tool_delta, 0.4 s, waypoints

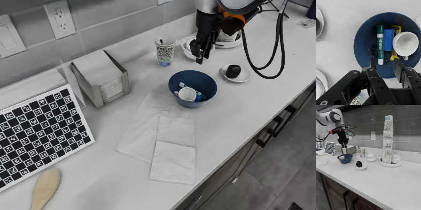R 153 411 586, 4 100 6, -66 7 -75, 33. Camera 592, 1 74 67, 100 -1 0

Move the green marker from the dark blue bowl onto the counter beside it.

R448517589504501494492
